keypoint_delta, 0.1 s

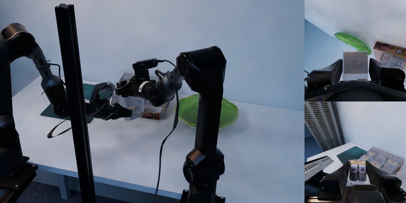R -92 599 1106, -54 28 79, 83 6 55, 42. L -95 685 1053, 85 38 36, -51 48 72, 47. Camera 803, 0 52 86, 100 0 0

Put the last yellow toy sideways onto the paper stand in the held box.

R503506500508500506492500494 L500500500505495493495505507
